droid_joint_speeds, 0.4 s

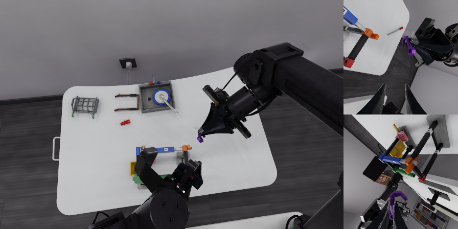R joints 11 108 83 -77 -56 31, 284 -105 228, -31 79 -53, -59 -60 -54, 6. L joints -70 81 51 -4 -19 -102, 194 -67 252, 53 -62 -57, 40 -42 82, 26. Camera 135 -7 743, 37 -5 -93, -13 -99 0

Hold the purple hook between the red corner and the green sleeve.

[0.00, 0.00, 0.00, 0.00, 0.01, 0.00, 1.00, -0.19, 0.09, 0.11, -0.02, -0.59, -1.47, 0.69]
